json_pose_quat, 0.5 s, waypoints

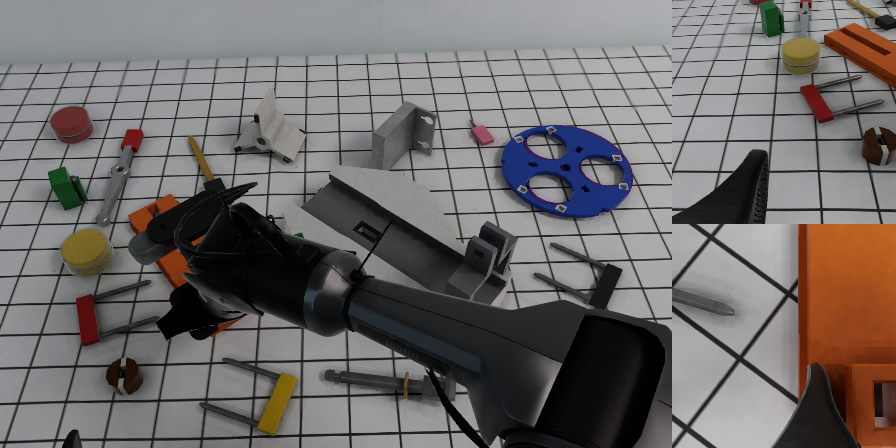R 370 183 29, 41 29 -87, 61 -79 2, 51. L 176 310 127, 93 6 -36, 4 -100 -7, 100. Camera 17 48 581, 64 1 -77, -1 -100 -2
{"right": {"position": [0.370, 0.183, 0.029], "rotation": [0.076, -0.913, -0.315, -0.248], "gripper": 0.051}, "left": {"position": [0.176, 0.310, 0.127], "rotation": [0.041, -0.825, 0.005, -0.563], "gripper": 0.100}}

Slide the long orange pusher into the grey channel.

{"right": {"position": [0.373, 0.181, 0.029], "rotation": [0.076, -0.914, -0.312, -0.248], "gripper": 0.000}}
